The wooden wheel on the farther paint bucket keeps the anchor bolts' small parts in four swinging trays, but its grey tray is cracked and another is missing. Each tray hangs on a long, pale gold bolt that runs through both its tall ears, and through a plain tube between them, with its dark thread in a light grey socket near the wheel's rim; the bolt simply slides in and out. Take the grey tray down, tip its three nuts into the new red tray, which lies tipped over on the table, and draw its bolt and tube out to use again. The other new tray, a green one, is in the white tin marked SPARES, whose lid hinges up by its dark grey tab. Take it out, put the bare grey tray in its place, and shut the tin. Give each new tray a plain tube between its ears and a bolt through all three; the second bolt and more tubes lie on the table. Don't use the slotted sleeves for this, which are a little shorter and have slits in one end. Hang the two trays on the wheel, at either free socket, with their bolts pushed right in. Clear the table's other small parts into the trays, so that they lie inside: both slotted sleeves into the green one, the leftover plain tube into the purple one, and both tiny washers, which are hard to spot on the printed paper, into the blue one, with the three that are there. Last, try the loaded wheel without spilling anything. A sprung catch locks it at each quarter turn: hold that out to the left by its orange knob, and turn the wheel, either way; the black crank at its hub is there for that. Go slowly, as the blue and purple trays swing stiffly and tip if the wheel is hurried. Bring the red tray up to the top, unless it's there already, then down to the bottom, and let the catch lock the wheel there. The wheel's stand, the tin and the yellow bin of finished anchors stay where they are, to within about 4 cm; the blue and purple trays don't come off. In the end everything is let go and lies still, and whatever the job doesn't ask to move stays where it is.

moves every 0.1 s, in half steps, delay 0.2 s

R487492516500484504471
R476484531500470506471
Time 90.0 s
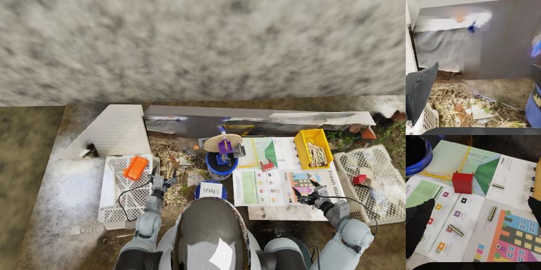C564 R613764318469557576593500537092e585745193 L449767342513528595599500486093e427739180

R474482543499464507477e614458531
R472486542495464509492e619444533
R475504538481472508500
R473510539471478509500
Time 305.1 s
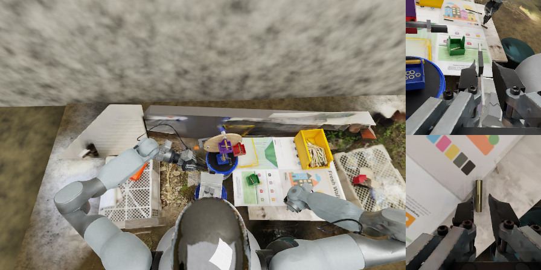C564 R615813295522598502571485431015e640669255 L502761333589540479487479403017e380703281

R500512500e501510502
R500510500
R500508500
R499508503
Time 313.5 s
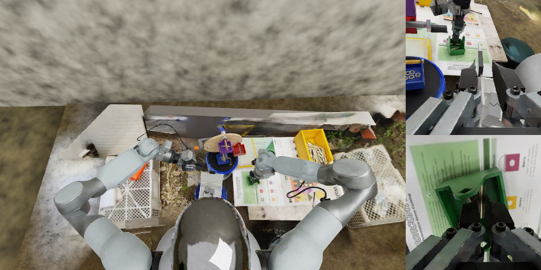C564 R570813334500600501600500494007e621673295 L502761333589540479487479403017e380703281

R499506498
R499504498
R499504498
R498504496
R498504496
R498502496
R498502496
R498502496
R498502496
R498502496
R498502496
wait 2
R499502498500500500514
R500502500500500500509
R500500500500500500507
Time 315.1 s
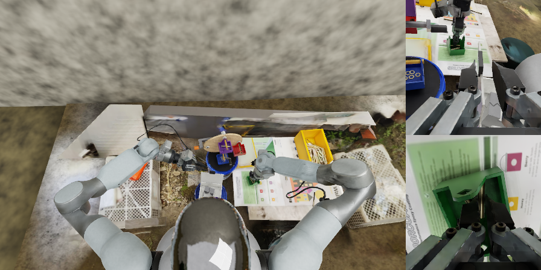C564 R570815333500600501600500494007e620674296 L502761333589540479487479403017e380703281

hold
hold
hold
hold
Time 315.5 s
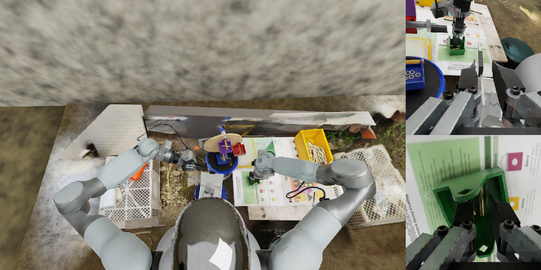C564 R569815333500600501600500494015e620674296 L502761333589540479487479403017e380703281

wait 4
L512514497
L519524494
L516524491498498501500
L513518495
L516512496
L517512493
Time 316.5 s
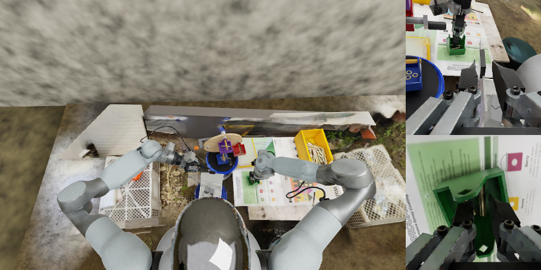C564 R569815333500600501600500494015e620674296 L505765332589540481489478403017e381705282

L511508495
L509508496
L512508497
L513510495
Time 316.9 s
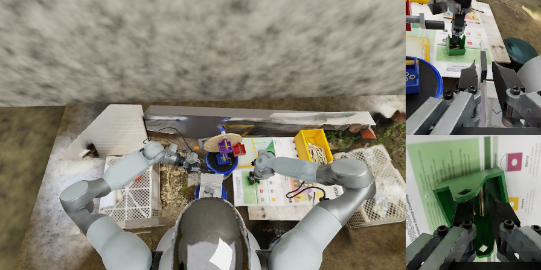C564 R569815333500600501600500494015e620674296 L508766332589540480488478403017e383706283

L511508495
L507506497
L504504498
hold
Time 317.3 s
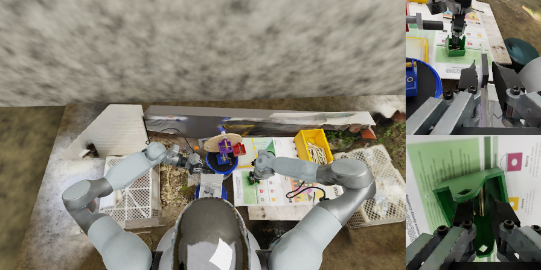C564 R569815333500600501600500494015e620674296 L510767331589540480488478403017e383707284

hold
hold
L500502500500500500483
L500500500500500500483
L500500500500500500489
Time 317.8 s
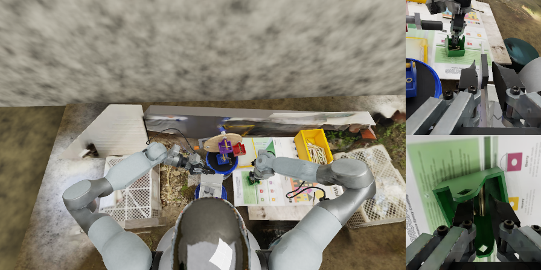C564 R569815333500600501600500494015e620674296 L510768331589540480488478403011e384707284

L500500500500500500495
L500500500500500500495
L500500500500500500495
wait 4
R500470500 L498498496504500500495
R500440500 L498498490511500500495
R494438502 L498498490510500498495
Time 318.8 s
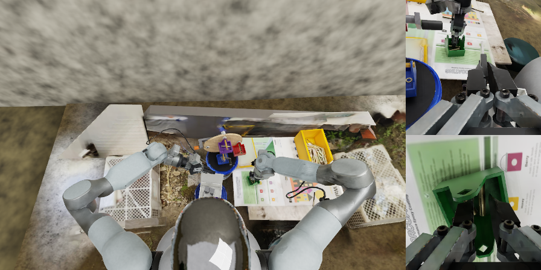C564 R570813333501600500600499494015e621673295 L510767331589541480488479403006e383707283

R496442502 L497498482516500498495
R500440500 L496496474527500498495
R512458504 L496496463535500496495
R519480503e518500475 L495498461537500496495
